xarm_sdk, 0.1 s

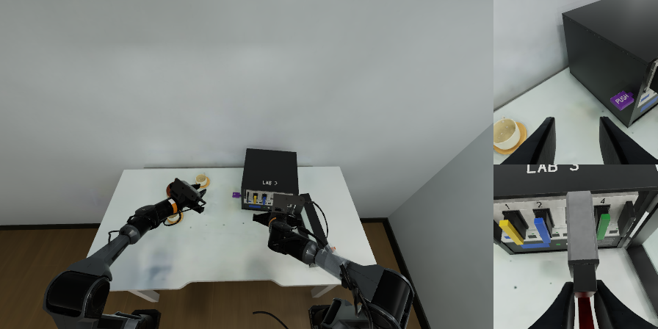R 321 -159 208, 67 -11 -74, -15 -99 1, 14. L 418 126 234, 71 -58 -39, -65 -76 -5, 29. Camera -51 -34 945, 64 -2 -77, -3 -100 1
right.set_servo_cartesian([321.0, -159.0, 208.3, 179.5, -42.7, -8.3])
right.set_gripper_position(117)
left.set_servo_cartesian([418.4, 126.4, 233.9, -172.8, -66.7, -47.2])
left.set_gripper_position(247)

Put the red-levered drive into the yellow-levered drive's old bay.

right.set_servo_cartesian([322.6, -155.2, 170.0, 179.3, -42.8, -7.1])
right.set_gripper_position(0)
left.set_servo_cartesian([418.5, 126.5, 233.8, -172.9, -66.7, -47.1])
left.set_gripper_position(257)
